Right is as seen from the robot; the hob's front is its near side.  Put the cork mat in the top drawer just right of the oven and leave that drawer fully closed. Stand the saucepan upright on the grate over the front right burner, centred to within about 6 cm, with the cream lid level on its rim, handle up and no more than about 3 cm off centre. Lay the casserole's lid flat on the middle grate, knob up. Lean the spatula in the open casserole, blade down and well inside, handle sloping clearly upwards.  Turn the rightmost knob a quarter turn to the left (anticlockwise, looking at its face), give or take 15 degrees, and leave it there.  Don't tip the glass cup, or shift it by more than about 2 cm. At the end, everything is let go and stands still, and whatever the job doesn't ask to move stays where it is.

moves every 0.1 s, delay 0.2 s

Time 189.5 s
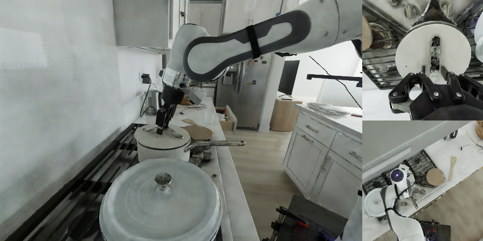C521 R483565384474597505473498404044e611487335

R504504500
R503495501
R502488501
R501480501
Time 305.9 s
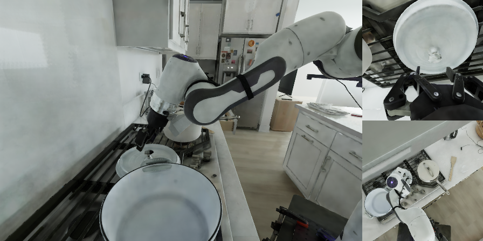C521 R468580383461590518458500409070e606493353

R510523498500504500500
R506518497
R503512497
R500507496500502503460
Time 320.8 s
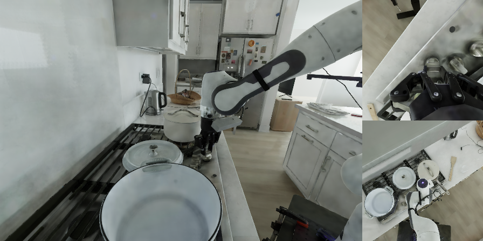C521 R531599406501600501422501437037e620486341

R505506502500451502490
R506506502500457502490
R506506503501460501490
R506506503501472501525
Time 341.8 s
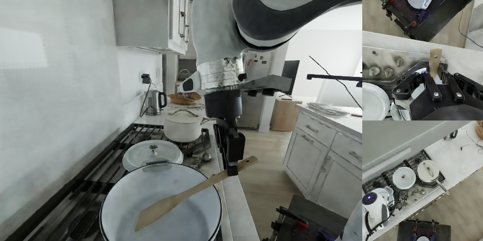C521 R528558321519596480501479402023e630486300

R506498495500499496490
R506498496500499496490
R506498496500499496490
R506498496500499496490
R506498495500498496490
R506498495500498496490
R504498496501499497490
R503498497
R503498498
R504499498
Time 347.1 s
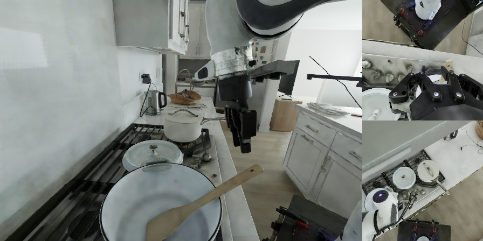C521 R539552335522596481501481402044e632487298

R516494510
R515495509
R515495509e506500501
R514496509e506499501
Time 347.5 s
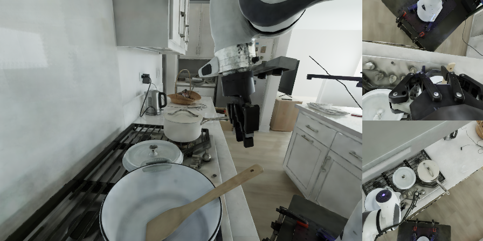C521 R542550339522596481501481402044e632487297

R514496508
R512497504
R511498501
R509499499
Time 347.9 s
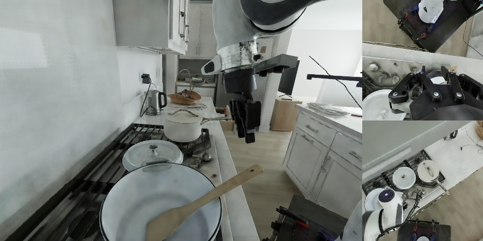C521 R543549342522596482500481402044e633487297

R509499498
R509499498
R509499498
R508500499
R508500499
R507500499
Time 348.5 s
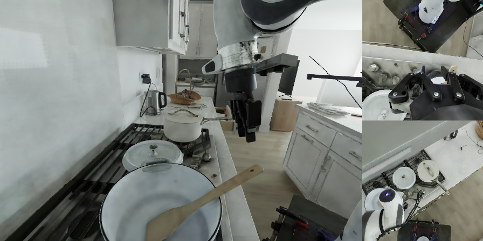C521 R544548342522596482501481402044e633487298

R506500499
R506501499
R506501499
R506501499
R506500499
R506500499
R505500499
R504501499
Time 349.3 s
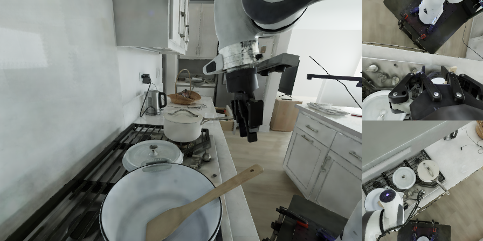C521 R545548342522596481501481402044e633487298

R503501500
R503501500
R502500500
hold
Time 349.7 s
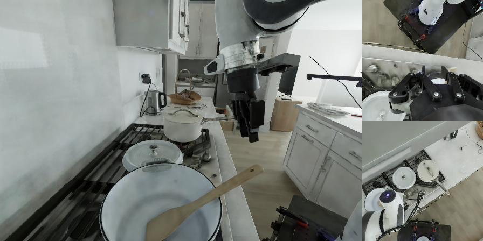C521 R545548342523596481501480402044e634487297

hold
hold
hold
hold
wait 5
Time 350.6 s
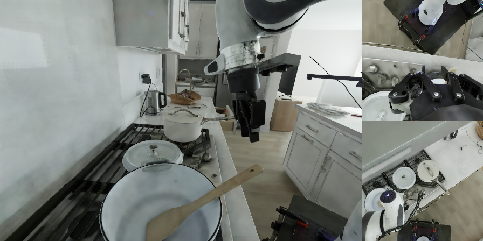C521 R546548342523596481502480402044e634487297

hold
hold
hold
hold
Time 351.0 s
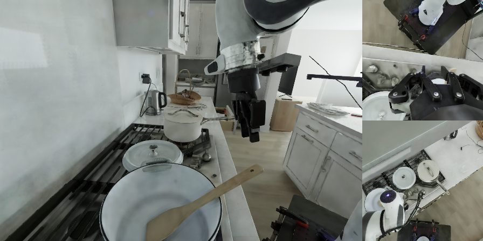C521 R546548342523595481502480402044e634487297

hold
hold
hold
hold
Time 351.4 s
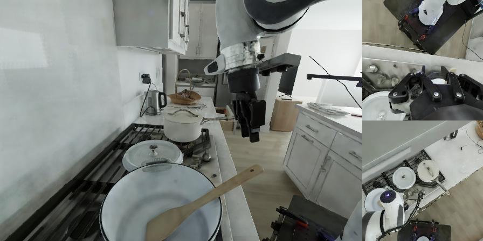C521 R546548342523595481502480402044e634487297

done
